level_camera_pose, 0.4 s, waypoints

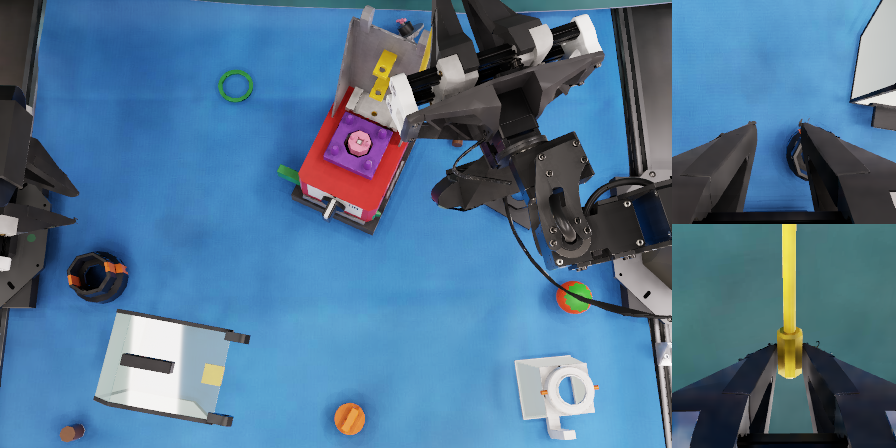R 93 398 274, -34 0 94, -94 2 -34, 11. L -257 563 146, 49 87 -1, 0 -1 -100, 22. Camera 790, 1 97 22, 100 -1 0
R523600319466500594406502466011 L436641287549587499500499400022

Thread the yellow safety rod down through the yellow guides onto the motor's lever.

R518601323465499594406500465000 L436641287549587499500499400024
